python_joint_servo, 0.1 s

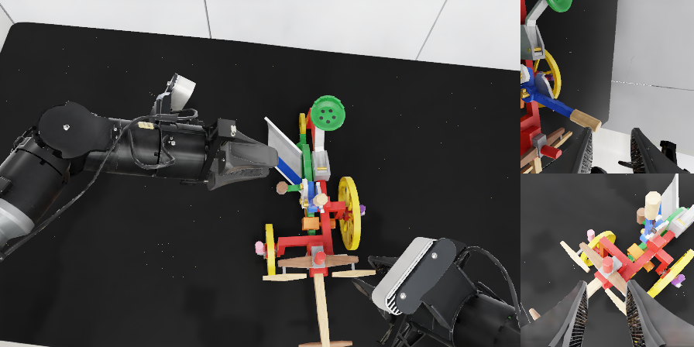R joints 27 56 -55 21 54 -34, 206 -126 245, 41 58 -71, 82 -58 1, 25. L joints -21 91 -79 -67 60 -2, 325 11 269, 15 -90 -41, 6 -40 91, 25. Camera 103 -8 800, 36 3 -93, 9 -100 0
right.servo_j([0.469, 0.978, -0.968, 0.368, 0.948, -0.589])
right.gripper.move(0.025)
left.servo_j([-0.359, 1.589, -1.371, -1.164, 1.045, -0.036])
left.gripper.move(0.025)

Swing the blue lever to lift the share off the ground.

finish()
